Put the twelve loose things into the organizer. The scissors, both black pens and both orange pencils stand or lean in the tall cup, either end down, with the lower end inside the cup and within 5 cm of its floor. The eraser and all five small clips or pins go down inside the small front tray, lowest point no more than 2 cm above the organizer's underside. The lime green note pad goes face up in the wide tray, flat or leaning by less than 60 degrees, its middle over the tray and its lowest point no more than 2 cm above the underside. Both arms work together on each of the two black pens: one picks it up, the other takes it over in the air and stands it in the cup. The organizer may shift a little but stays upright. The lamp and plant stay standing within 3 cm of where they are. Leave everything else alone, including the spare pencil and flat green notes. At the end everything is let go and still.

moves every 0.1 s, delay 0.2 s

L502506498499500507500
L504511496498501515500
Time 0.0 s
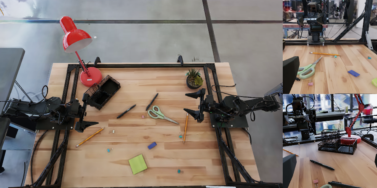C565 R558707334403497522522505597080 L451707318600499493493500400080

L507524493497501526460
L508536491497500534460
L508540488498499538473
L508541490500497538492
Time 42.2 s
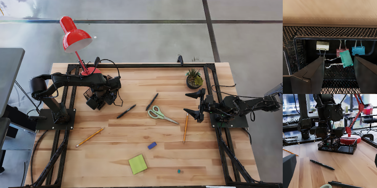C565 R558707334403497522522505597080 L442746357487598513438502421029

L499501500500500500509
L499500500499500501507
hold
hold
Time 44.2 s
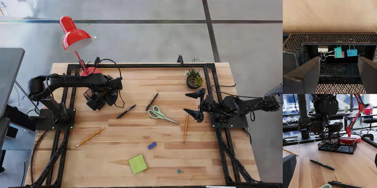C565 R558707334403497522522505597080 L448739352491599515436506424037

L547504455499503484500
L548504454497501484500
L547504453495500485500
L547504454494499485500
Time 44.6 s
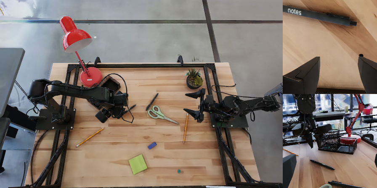C565 R558707334403497522522505597080 L466740334514598515433520428037

L547505454492498486500
L548503454491496486500
L547503453490496487500
L547503454489495488500
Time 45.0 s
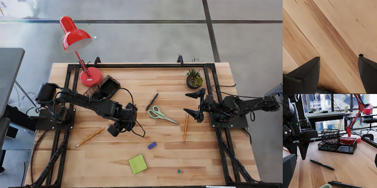C565 R558707334403497522522505597080 L485742316533594507440527425037

L547503453488495488500
L546503454487494488500
L546503453487494489500
L546503453486494490500
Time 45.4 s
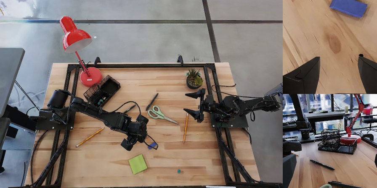C565 R558707334403497522522505597080 L504744298549587496450525417037

L547501454485494490500
L548501455484494490500
L546502454484495491500
L544503456484495492500
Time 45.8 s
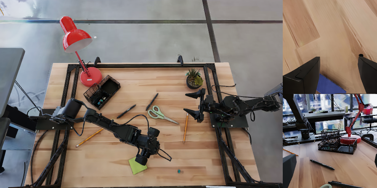C565 R558707334403497522522505597080 L526746277564576484462512408037

L542501457484495493500
L531501470488496495500
L520499480492498496500
L509500492497499498500
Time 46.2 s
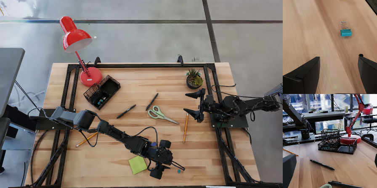C565 R558707334403497522522505597080 L542747261572564474469496405037

L503500498
hold
hold
hold
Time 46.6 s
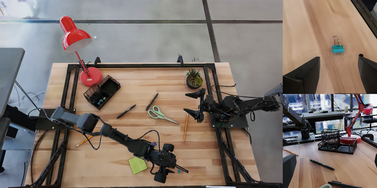C565 R558707334403497522522505597080 L544748259573562473469495405037

hold
L505503497
L510506495
L514508491
L516508491
L511510496
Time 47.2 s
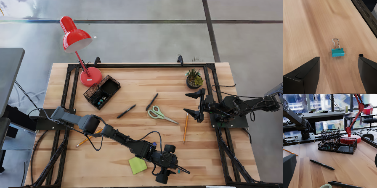C565 R558707334403497522522505597080 L547749258573562473469495405037

L504511497
L501509500
L501506501
L501503501500500500463
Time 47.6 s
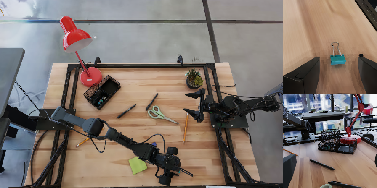C565 R558707334403497522522505597080 L550754256573563473469495405037

L500501500500500500463
L500501499500500500477
L500502500500500500487
L498492501500500500487
